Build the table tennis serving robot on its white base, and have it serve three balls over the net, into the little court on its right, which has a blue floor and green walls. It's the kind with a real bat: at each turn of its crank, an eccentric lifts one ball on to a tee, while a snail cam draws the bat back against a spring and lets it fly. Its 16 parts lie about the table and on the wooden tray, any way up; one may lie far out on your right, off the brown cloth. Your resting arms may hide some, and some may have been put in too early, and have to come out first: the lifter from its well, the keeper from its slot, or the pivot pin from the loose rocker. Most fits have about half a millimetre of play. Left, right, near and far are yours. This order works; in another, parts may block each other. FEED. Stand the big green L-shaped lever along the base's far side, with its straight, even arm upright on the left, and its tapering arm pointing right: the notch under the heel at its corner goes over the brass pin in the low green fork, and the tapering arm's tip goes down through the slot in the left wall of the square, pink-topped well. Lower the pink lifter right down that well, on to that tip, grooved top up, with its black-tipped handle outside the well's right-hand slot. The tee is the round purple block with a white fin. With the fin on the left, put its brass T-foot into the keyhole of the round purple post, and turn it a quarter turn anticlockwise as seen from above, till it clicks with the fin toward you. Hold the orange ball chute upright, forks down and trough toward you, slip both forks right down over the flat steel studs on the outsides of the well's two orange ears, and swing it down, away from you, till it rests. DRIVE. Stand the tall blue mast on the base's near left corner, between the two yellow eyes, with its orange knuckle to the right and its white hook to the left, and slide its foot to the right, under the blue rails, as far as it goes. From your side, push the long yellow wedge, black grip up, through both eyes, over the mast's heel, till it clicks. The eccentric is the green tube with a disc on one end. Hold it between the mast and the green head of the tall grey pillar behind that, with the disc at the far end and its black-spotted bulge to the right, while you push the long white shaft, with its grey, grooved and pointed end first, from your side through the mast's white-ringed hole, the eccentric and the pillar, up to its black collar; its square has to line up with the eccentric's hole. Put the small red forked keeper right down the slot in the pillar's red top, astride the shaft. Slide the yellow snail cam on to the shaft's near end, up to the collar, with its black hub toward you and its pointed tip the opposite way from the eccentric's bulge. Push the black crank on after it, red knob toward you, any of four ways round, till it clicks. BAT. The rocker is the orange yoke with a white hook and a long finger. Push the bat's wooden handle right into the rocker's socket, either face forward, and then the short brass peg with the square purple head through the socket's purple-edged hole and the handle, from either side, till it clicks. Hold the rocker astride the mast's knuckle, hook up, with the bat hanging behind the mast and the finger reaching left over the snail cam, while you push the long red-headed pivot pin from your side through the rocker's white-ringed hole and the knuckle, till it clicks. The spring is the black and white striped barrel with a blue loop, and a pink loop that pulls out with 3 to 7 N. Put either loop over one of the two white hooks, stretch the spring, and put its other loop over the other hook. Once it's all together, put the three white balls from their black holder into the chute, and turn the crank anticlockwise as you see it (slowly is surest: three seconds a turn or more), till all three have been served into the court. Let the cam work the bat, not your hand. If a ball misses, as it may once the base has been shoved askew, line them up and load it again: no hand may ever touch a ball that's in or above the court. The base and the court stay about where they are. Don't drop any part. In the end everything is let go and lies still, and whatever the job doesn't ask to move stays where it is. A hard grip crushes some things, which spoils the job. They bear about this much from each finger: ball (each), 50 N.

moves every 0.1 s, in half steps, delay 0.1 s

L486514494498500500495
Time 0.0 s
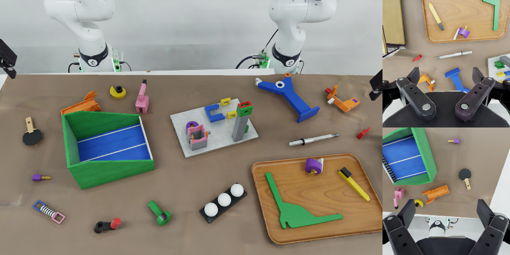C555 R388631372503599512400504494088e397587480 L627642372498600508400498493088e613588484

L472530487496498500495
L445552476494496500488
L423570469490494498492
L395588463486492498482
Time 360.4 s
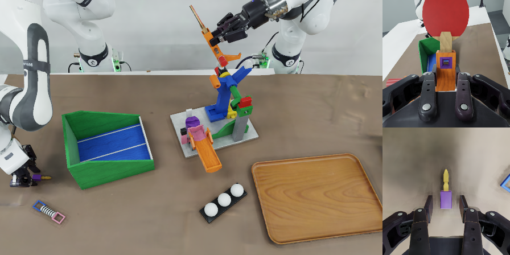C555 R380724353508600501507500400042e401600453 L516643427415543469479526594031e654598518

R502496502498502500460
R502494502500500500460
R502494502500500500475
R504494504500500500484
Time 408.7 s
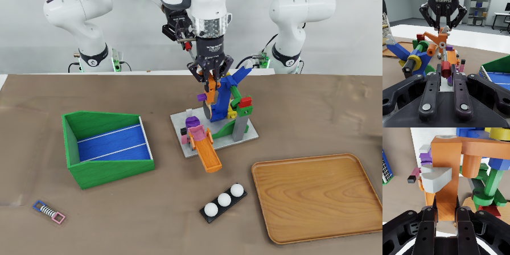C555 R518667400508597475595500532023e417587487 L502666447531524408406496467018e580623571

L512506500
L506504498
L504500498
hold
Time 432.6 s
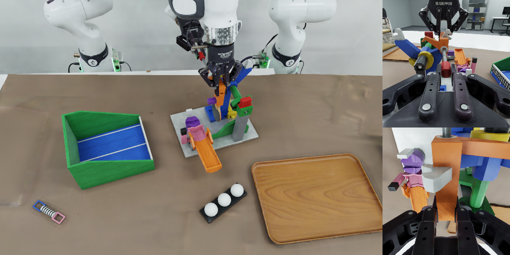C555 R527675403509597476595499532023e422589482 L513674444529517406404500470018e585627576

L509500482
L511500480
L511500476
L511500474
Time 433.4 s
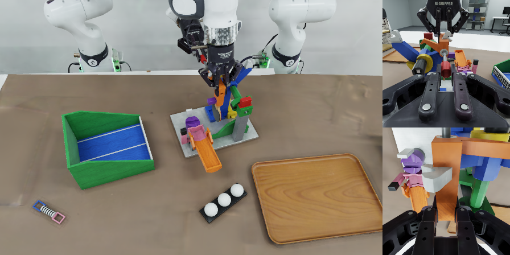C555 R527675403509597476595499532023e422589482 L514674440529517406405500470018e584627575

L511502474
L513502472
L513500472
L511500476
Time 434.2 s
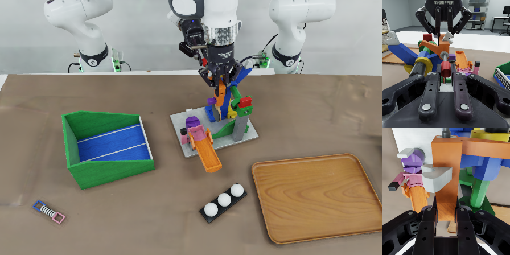C555 R527675403509597476595499532023e422589482 L516674436529517406405500470018e582627574

L511500476
L511500476
L511500476
L509500478
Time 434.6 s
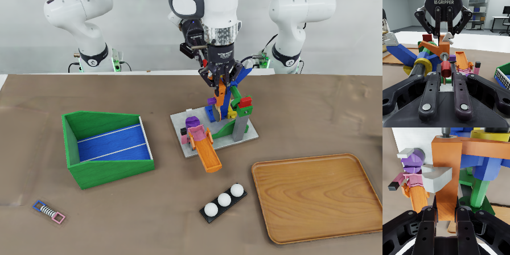C555 R527675403509597476595499532023e422589482 L516674434529517406404500470019e581627574

L509500478
L511500476
L511498474
L511498474
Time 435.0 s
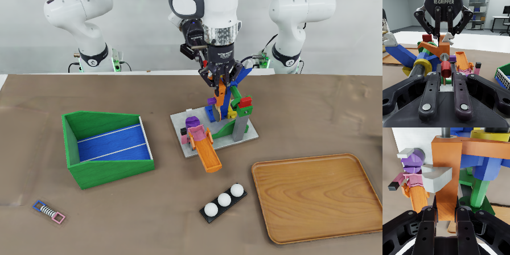C555 R527675403509597476595499532023e422589482 L517674434529517406404501470019e581627574

L511498476
L509500480
L509500482
L507500484
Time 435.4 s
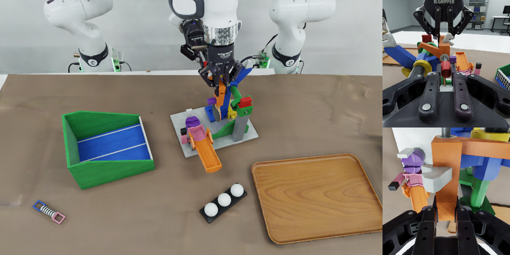C555 R527675403509597476595499532023e422589482 L517674433529517406404501471019e580627574

L506498486
L504498492
hold
hold
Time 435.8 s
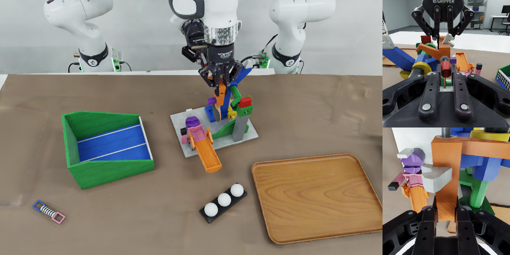C555 R527675403509597476595499532023e422589482 L518674431528518406404501472019e580627573

hold
hold
hold
L498498504
R500500502500500500514 L498498504
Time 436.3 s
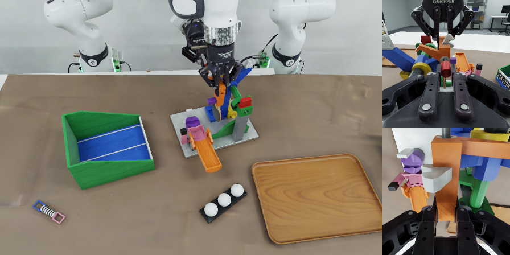C555 R527675403509597476595499532023e422589482 L518674430528517406404501472019e580627573

R500500502500500500513 L498498504
R500500502500500500513
R498500500500500500507
R496500496
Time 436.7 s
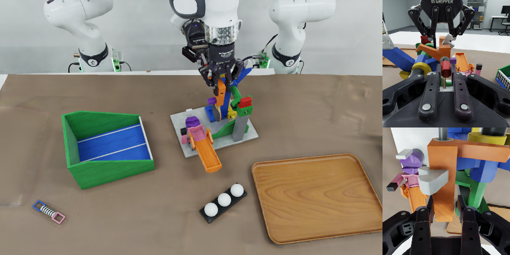C555 R528675404509597477594499533036e422589482 L518674430528517406404500472019e580627573

R494500492
R494500492
R494500494
R496500494
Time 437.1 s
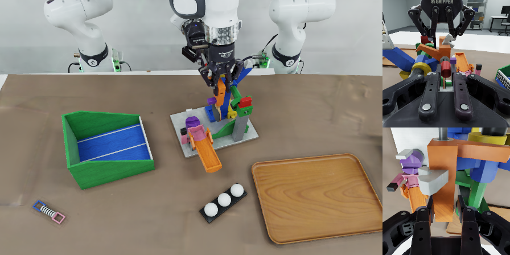C555 R527675404509597476595499532036e422589482 L518674430528517405404500472019e580627573

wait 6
L502500494
L504502488502498500490
L507504484
L507504482
L509504478
L509504474
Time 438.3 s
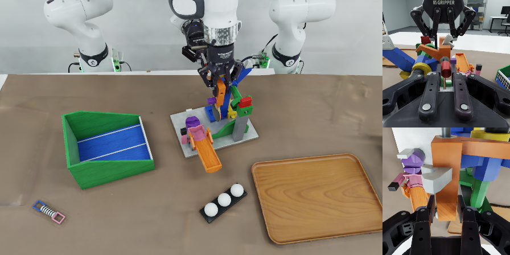C555 R527675403509597476595499532036e422589482 L518674430528517405404500472019e580627574

L509504470
L511504466
L513504462
L513504462
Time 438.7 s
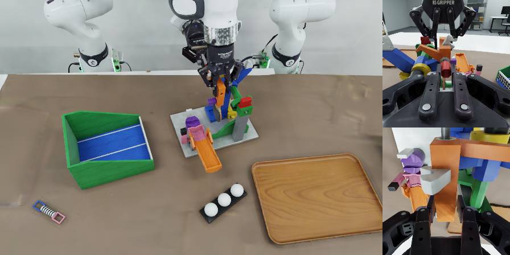C555 R527675403509597476595499532036e422589482 L518674429528517406404501472019e579627573

L513504462
L513504462
L513504464
L513504464
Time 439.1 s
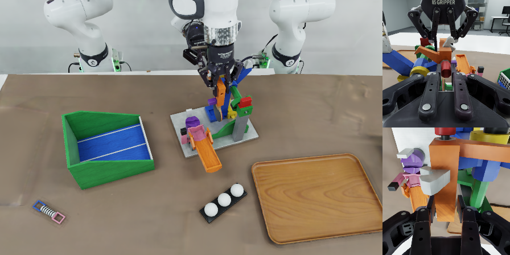C555 R527675403509597476595499532036e422589482 L519674426529517406404501471019e578627572

L513504464
L500500500500500500490
hold
hold
hold
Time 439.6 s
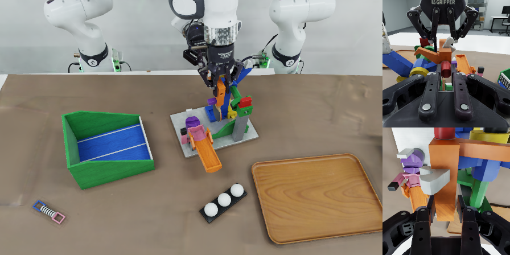C555 R527675403509597476595499532036e422589482 L519674426528517406404501472019e577627572

hold
hold
L502500496500500500514
L502500496500500500513
L502500496500500500513
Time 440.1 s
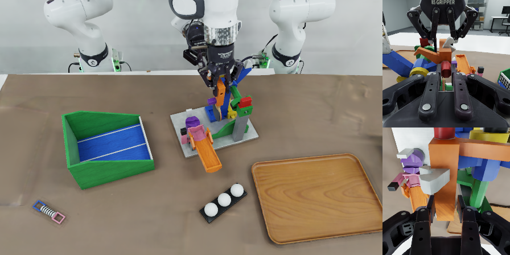C555 R527675403509597476595499532036e422589482 L519673426528517406404501471025e577627572

L502502498500500500506
L500504498
L500506498
L500508498
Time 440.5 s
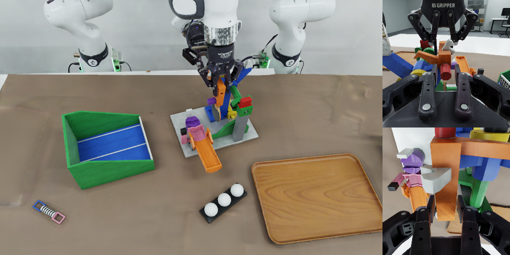C555 R527675403509597476595499532036e422589482 L519672426528515405404501471031e577628573

L500508498
L500508498
L500508498
L500508500
L493504520
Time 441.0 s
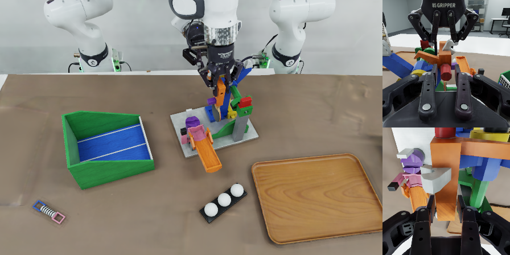C555 R527675403509597476595499532036e422589482 L519673426528516405404501471031e578628573

R500498500 L489500540
L480494567
L475490593
R498478504 L505482588
R498458510 L536478573506498502500
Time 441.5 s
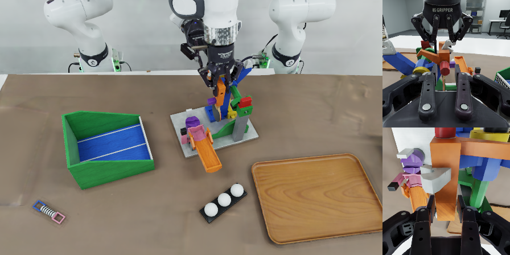C555 R527675403509597476595499532036e421589483 L516670435527513405404501473031e584628575

R491422518500504500500 L589470541514496502500
R487390526500506500500 L628464516520496505500
R459374515502528502500 L654466499530496507500
R436370500502548502500 L660470491538498507500
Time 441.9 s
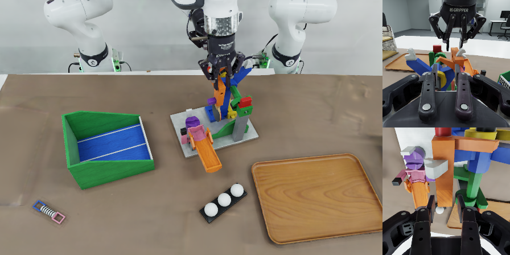C555 R527666404510596475595498531036e420588485 L527663438528516405404500471031e597625577

R399396467502570500500 L655476487544502509500
R374424438502584500500 L645480485546504510500
R353460413504588500500 L641478483546504510500
R343482401502588500500 L639476483546504510500
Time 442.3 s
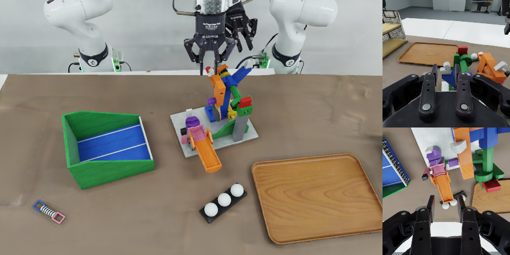C555 R510650397500596474600498494036e415586489 L552657434527540412405500470031e621620574

R343500397502586502505 L645472483546504512500
R343508399500584502505 L649474485550502512500
R345518401500582504506 L655474485554502514500
R347526399500580506500 L657476485560502514500
